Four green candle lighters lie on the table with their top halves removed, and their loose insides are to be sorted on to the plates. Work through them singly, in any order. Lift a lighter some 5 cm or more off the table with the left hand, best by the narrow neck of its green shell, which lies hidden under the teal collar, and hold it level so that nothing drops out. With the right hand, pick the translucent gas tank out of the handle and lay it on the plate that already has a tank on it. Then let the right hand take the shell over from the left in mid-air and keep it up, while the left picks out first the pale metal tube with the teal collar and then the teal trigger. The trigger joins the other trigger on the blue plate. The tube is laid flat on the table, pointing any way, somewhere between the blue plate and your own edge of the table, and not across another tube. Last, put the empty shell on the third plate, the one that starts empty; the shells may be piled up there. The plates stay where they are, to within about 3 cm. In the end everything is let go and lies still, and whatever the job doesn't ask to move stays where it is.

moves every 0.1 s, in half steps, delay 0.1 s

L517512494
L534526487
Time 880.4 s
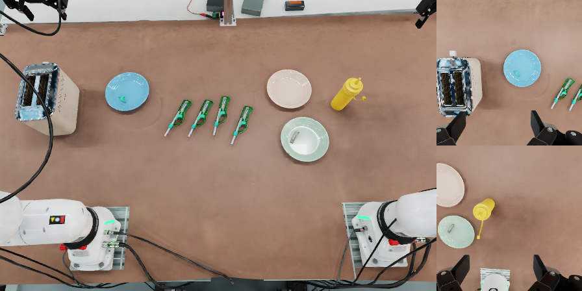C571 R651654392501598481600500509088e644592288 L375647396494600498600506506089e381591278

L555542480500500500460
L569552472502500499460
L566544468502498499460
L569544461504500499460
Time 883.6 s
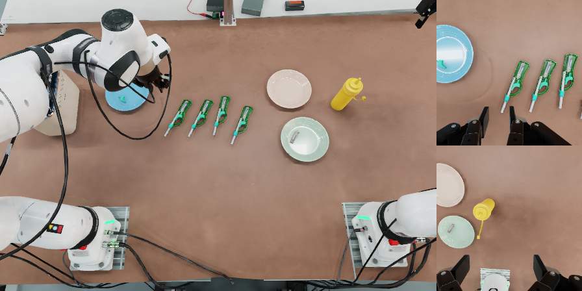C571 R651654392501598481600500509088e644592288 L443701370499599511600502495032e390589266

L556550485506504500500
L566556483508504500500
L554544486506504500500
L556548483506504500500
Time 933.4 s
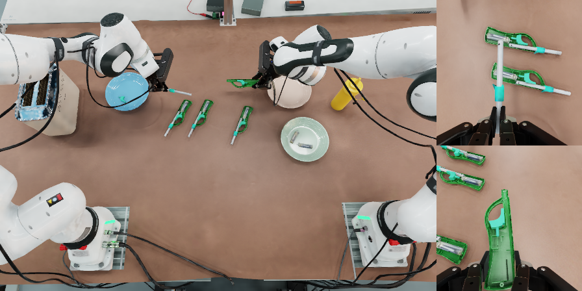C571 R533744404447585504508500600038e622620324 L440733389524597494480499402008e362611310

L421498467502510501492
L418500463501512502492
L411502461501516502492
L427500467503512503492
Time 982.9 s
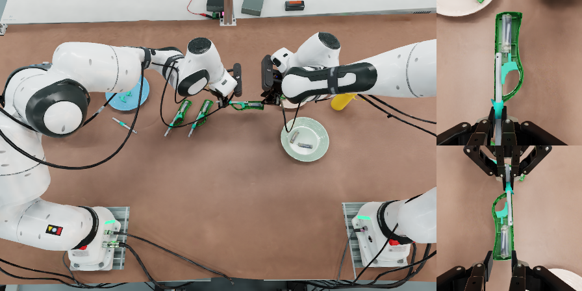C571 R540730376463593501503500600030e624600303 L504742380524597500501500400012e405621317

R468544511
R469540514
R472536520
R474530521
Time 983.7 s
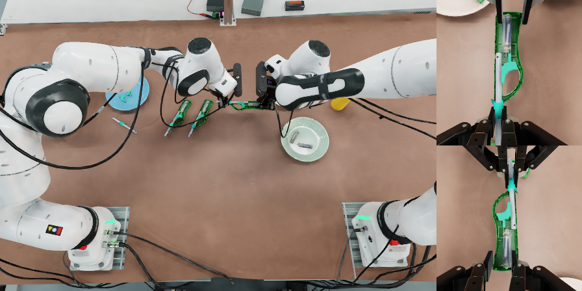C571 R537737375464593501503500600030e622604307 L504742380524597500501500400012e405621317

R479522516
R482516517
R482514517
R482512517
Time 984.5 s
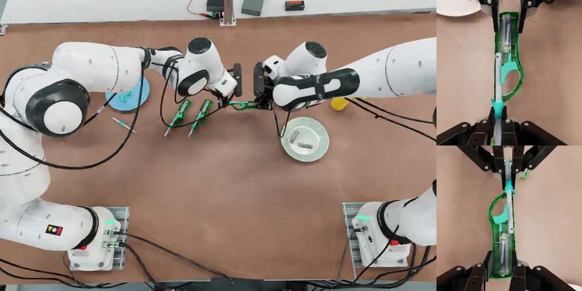C571 R534740377463593501503500600030e620606309 L504742380524597500501500400012e405621317

R497502503500500500483
R501498498500500500483 L504500499
R503498497500500500483 L504498499
R503498497
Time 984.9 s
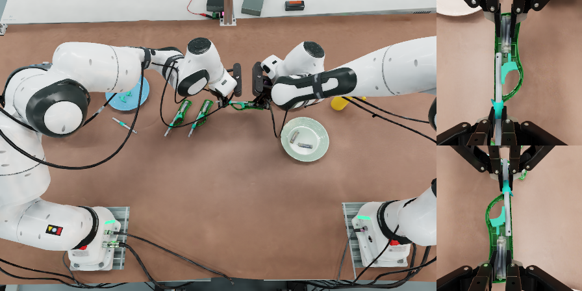C571 R533740378463593501503500600015e620607311 L504742380524597500501500400012e405621317

R503498497
R503496495
R503498495
R503498495
R503498495
R503498495
R503498495
R503498495500500500486
R503496497500500500486
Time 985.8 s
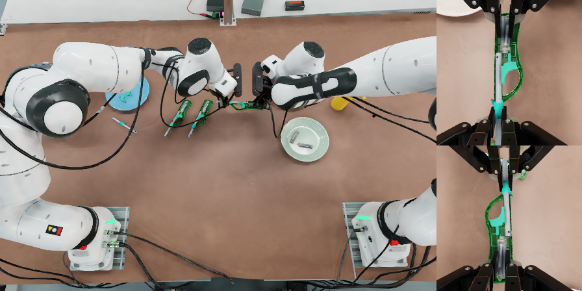C571 R534740378463593501503500600014e620607311 L504742380524597500501500400012e405621317

R503496497500500500486
R503496497
R503496497
R501498498
hold
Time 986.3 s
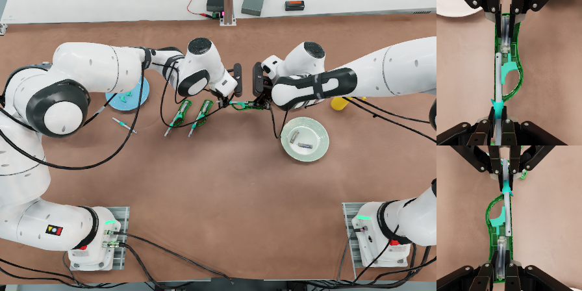C571 R534740377463593501503500600013e620607310 L504742380524597500501500400012e405621317

hold
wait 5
R506486498
R510474497
R526458489
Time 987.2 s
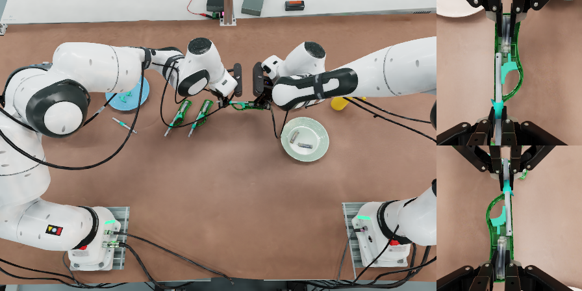C571 R534740377463593501503500600013e621606310 L504742380524597500501500400012e405621317

R542446479
R563446465
R581448454499500498490
R577460455
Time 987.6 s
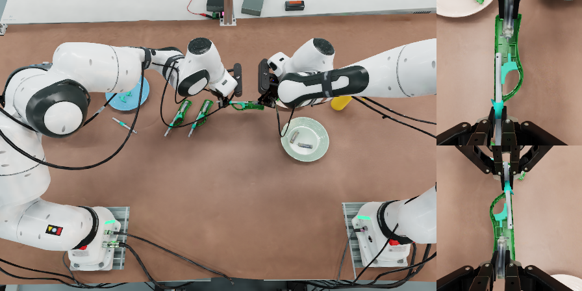C571 R539734376462593502505500600013e624602305 L504742380524597500501500400012e405621317

R582472450499502498490
R583480447
R587484444499502498490
R566488460
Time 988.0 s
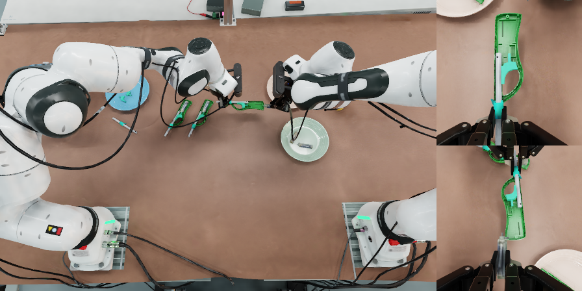C571 R550730369463593503507500600013e628596295 L504742380524597500501500400012e405621317

R566492460500502500490
R566496458
R575502454501502502490
R559500466
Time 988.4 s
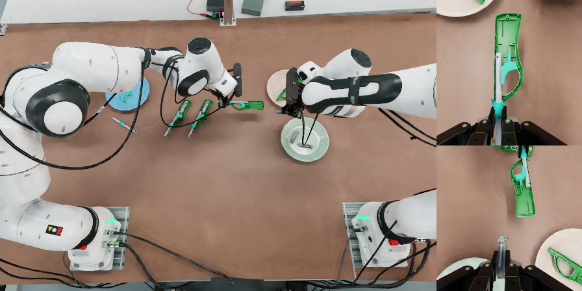C571 R561730363463593503510501599013e630592288 L504742380524597500501500400012e405621317

R561506465502502499490
R561510464
R568518460502502501490
R553514472
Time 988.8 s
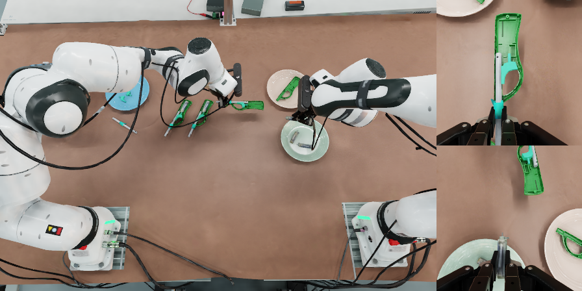C571 R571733357463593503513502599013e631591282 L504742380524597500501500400012e405621317

R553522474504502499490
R552530476504502501490
R557540473502502501490
R555554473502502501490
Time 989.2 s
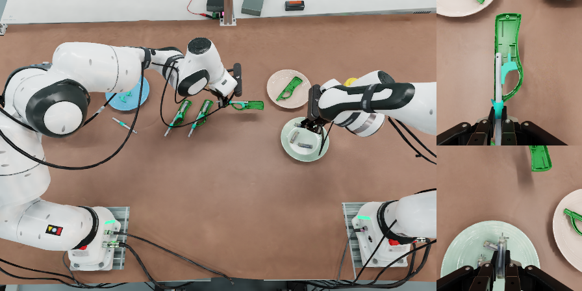C571 R581739351464593505516501599013e632590280 L504742380524597500501500400012e405621317

R548566477
R532560488
R517566495
R507572502
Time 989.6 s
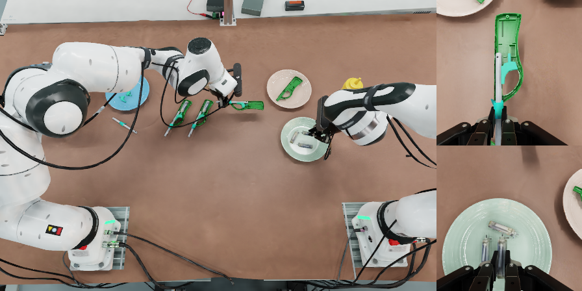C571 R589746346464593507517499599013e631591283 L504742380524597500501500400012e405621317

R499566511
R490560517
R485544522
R482528525
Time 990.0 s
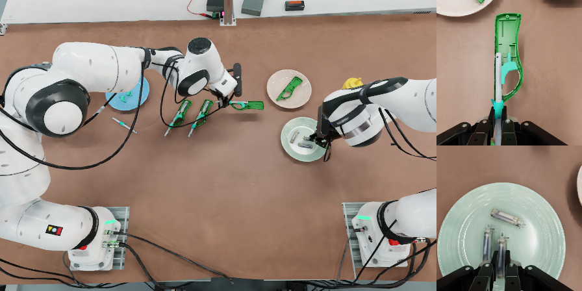C571 R591754344465593506516500599013e631594292 L504742380524597500501500400012e405621317

R484516525501500504514
R484508525501500504509
R485504522501500504509
R487504520
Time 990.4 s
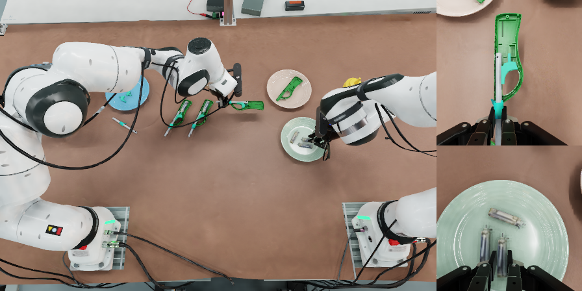C571 R591756345464593506517500599024e631595296 L504742380524597500501500400012e405621317

R488506518
R492508510
R495508503
R496506499
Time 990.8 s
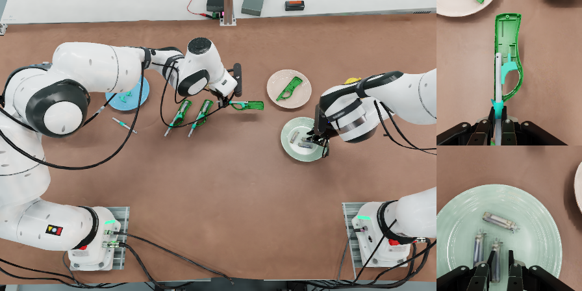C571 R590756347463593506517500599022e631596297 L504742380524597500501500400012e405621317

R497502497
R497498497
R497496497
R497498497
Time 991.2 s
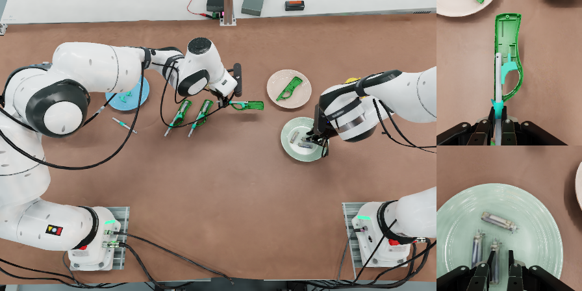C571 R589757348463593506517501599022e631596298 L504742380524597500501500400012e405621317

R494476500
R492454502
R475422515501498502540
R463396524502498501540
R442382538503496503540
R427382546503496505527
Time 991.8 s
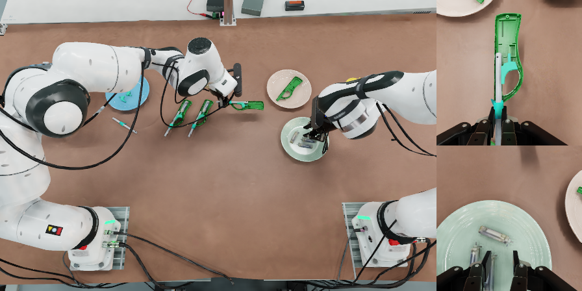C571 R584750352461592505515502599040e631594293 L504742380524597500501500400012e405621317

R423402547503496505515
R426426550501496504500
R432448549501496504500
R453468535
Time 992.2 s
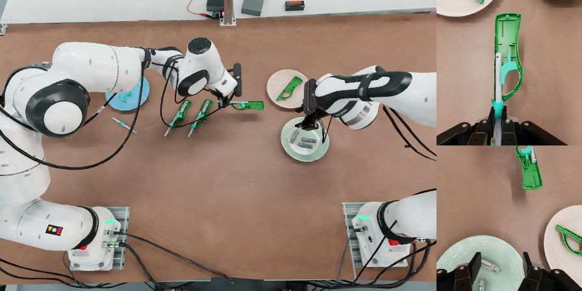C571 R571735359457590506512499599061e631591285 L504742380524597500501500400012e405621317

R449480536499498502500
R442486540
R428486548497498503500
R440490540
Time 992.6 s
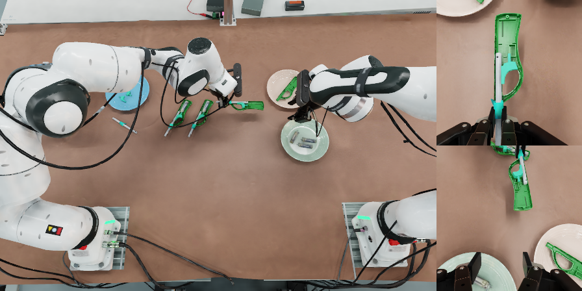C571 R562730365455589506510498599061e630592288 L504742380524597500501500400012e405621317

R436496541497498503500
R438500541496496501500
R436500539
R437500537497498503500
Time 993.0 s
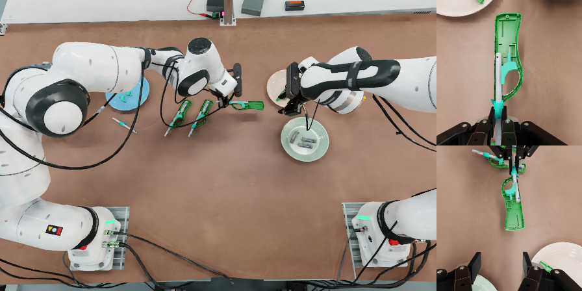C571 R553729371453588505508499600061e629595294 L504742380524597500501500400012e405621317

R457502526
R466506521
R472508518
R471508514
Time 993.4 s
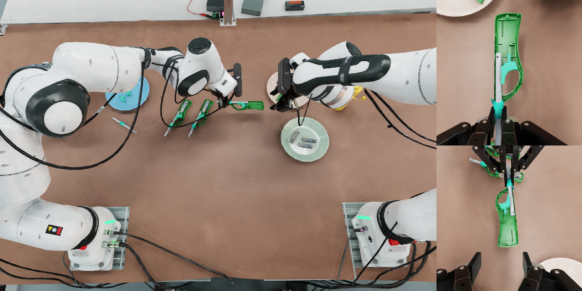C571 R547729374451587504508500600061e628597298 L504742380524597500501500400012e405621317

R472508513499500498500
R474508513
R479508514
R479508514
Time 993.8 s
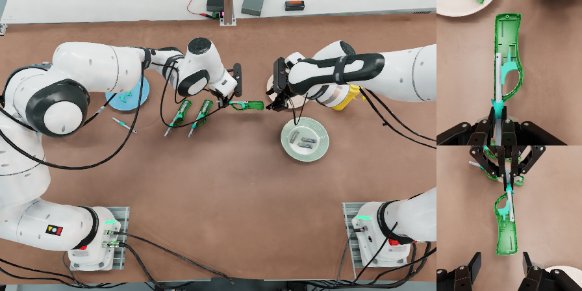C571 R543730375450587503507501600061e627599301 L504742380524597500501500400012e405621317

R479506514501500498500
R483504513
R488502511
R494502510
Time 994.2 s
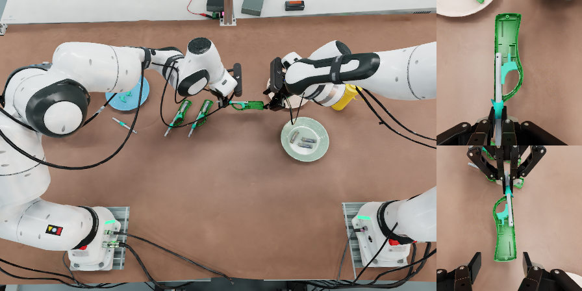C571 R541731376450586502506501600061e626600303 L504742380524597500501500400012e405621317

R496500507
R498500507
R497498505
hold
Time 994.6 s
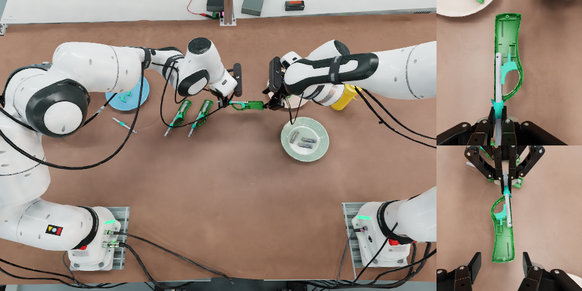C571 R541731377451587503506500600061e626600303 L504742380524597500501500400012e405621317

hold
hold
hold
hold
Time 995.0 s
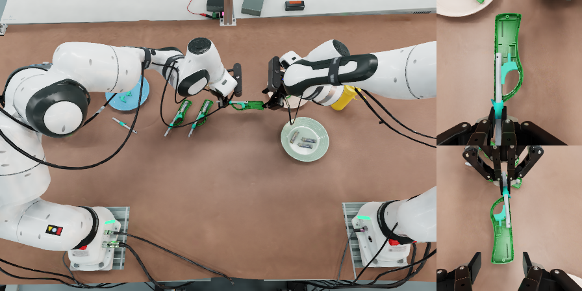C571 R540731377451587503507500600061e625601304 L504742380524597500501500400012e405621317

R488520501499500502500
R477534500499500504500
R471540501
R467542500500498506500
R467536500500498506500
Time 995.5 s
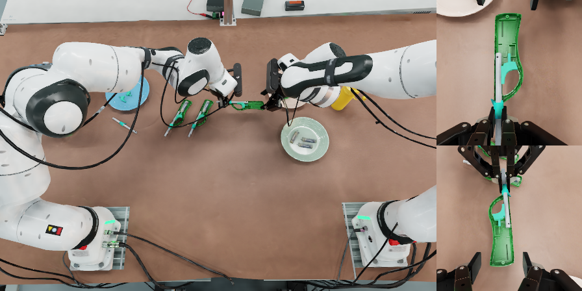C571 R539735377451587503507500600061e624603306 L504742380524597500501500400012e405621317

R471528501500496506500
R476520502502496506500
R480510501502496506500
R482508501
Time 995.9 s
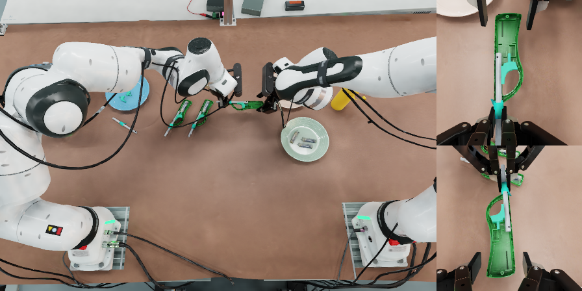C571 R536741377450587502507501600061e623606311 L504742380524597500501500400012e405621317

R483508498
R483510496
R483508496
R485504498
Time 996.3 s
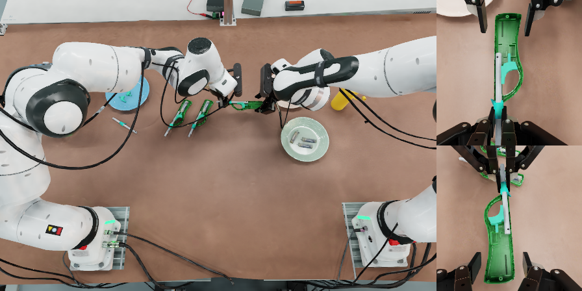C571 R534743377450586502507501600061e622608313 L504742380524597500501500400012e405621317

R489500497
R491496498
R493496498
R495494497
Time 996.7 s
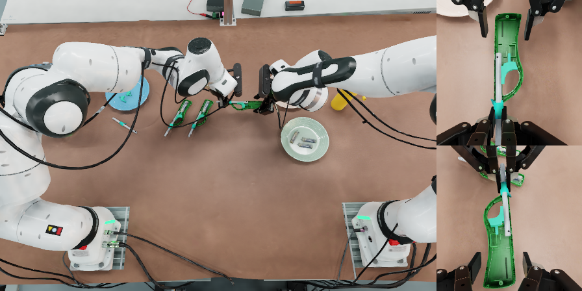C571 R533743377450586502506501600061e622609314 L504742380524597500501500400012e405621317

R495496497
R498496499
hold
R502498501500502500476
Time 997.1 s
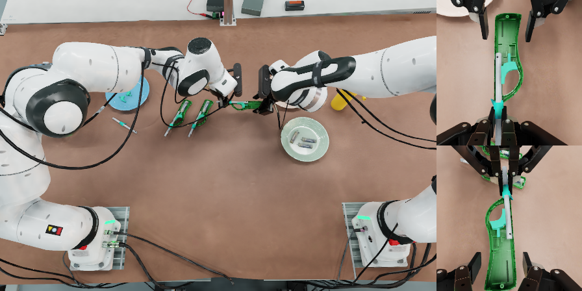C571 R532743377449586502505500600061e622609314 L504742380524597500501500400012e405621317

R502498501500502500476
R502500499500502500476
R501500498500500500491
hold
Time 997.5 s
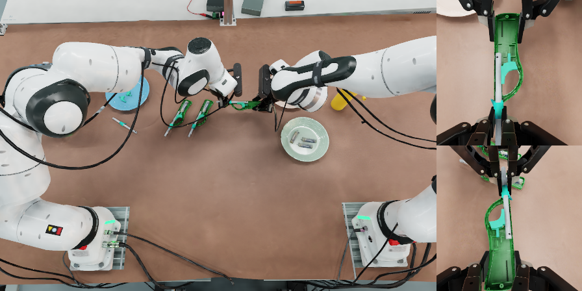C571 R532743377448586503506500600038e622609314 L504742380524597500501500400012e405621317

hold
hold
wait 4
R501500498500500500462
R501500498500500500462
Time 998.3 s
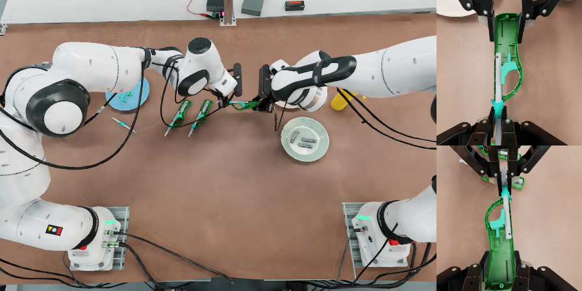C571 R532743377448586503506500600038e622609314 L504742380524597500501500400012e405622317

R501500498500500500462
hold
hold
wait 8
L500500500500500500518
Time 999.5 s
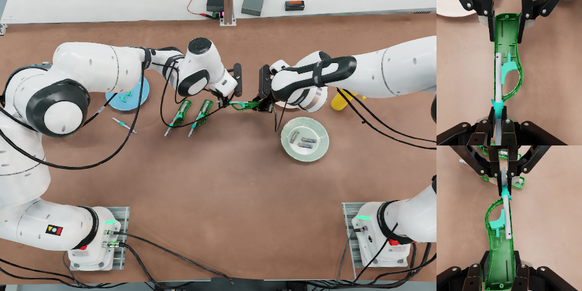C571 R532743377448586503506500600037e622609314 L504742380524597500501500400012e405622317

L500500500500500500518
L500500500500500500518
L500500500500500500511
R501498504
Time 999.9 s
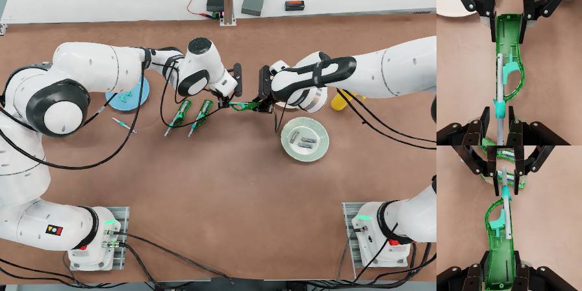C571 R532743376448586503505500600037e622609314 L504742380524597500501500400030e405622317

R502496506
R502496506
R502496506
R499496504
R499496502
R499496502
R499496502 L492498500
R499498502 L485496500501498502500
L479494499
L477494498
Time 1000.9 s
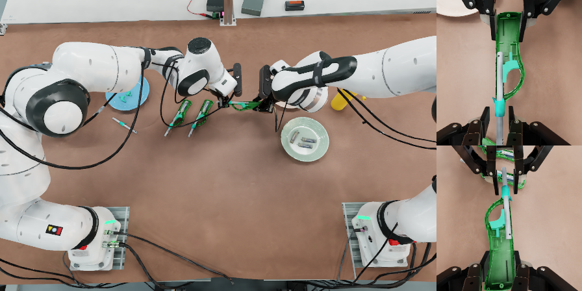C571 R533743377448586503506500600037e622609314 L504742380524597500501500400030e405622317

L474492494501496504500
L471490491
L468488488502496506500
L472488487
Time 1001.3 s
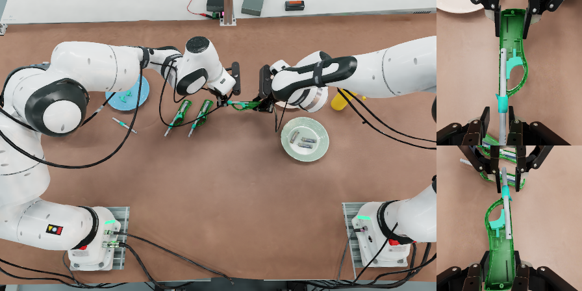C571 R533743377448586503506500600037e622609314 L502742381524597500503499400030e405621317

L474488488
L479490489
L479492489
L479494491
